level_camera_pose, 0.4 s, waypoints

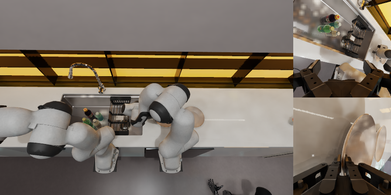R 93 1155 451, 75 66 6, 66 -75 6, 6. L -679 849 292, 56 79 27, 70 -62 35, 85. Camera 1195, 2 87 49, 100 -2 0
R523789363575566506566425506006 L330712323556579527570438535085

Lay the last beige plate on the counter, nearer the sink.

R524791363575566506566425507000
